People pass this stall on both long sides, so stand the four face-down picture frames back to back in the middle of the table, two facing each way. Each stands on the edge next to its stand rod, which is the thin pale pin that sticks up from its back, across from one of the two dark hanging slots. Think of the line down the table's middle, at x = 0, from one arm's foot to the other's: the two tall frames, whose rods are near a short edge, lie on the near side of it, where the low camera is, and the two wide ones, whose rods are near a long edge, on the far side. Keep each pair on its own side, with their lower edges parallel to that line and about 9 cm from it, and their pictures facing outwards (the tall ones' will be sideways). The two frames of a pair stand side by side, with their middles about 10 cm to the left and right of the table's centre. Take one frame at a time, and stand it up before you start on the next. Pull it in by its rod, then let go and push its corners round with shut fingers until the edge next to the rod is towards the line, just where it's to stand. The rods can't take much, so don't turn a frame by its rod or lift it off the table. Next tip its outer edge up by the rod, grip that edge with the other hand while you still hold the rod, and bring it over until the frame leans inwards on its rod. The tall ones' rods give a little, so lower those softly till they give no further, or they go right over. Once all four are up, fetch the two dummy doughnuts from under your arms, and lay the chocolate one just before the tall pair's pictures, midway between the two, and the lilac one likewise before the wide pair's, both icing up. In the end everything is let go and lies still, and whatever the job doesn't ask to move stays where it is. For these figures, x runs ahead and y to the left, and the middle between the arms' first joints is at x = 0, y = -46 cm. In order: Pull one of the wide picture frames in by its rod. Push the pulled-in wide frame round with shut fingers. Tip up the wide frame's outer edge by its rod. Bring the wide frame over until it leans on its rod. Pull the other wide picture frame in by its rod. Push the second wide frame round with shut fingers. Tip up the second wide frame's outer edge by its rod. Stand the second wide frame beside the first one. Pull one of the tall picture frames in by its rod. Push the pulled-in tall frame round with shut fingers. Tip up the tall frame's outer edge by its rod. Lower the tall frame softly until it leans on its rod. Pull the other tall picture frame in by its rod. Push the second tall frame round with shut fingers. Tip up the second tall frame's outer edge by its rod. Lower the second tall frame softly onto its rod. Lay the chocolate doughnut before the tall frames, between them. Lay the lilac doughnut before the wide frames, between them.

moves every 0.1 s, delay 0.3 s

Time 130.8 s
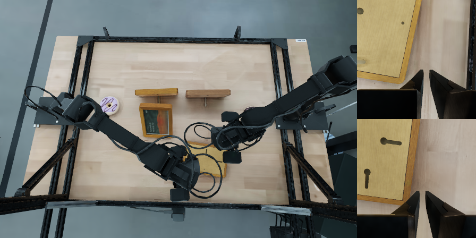C573 R545711293485599497499503600001 L508712263537592487504485401004

R499511497 L502513502
R500512497 L501514503
R500507494 L501508506
R499503491 L501503509
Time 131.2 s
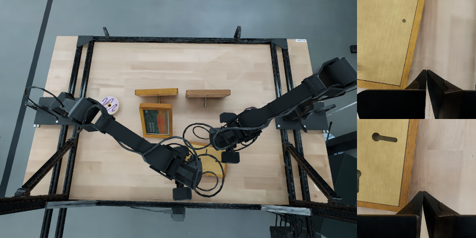C573 R545716292486599497499503600000 L509717264535593486504484401000

R502500490 L497500510502503500500
R506500490 L494499510503505500500
R509500489 L492501511504507501500
R508500489 L493500511504507501500
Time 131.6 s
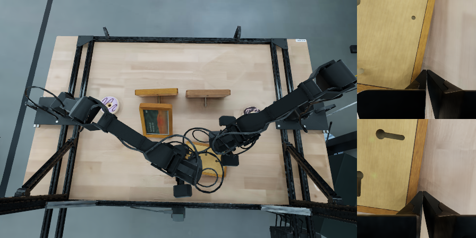C573 R545718290486599497499503600000 L509719267534593486503485401000

R506500488499500502500 L494501512504507501500
R506500488500500503500 L494501513504507501500
R505499487500500503500 L494500513504507500500
R504499487500500503500 L495500513503507499500
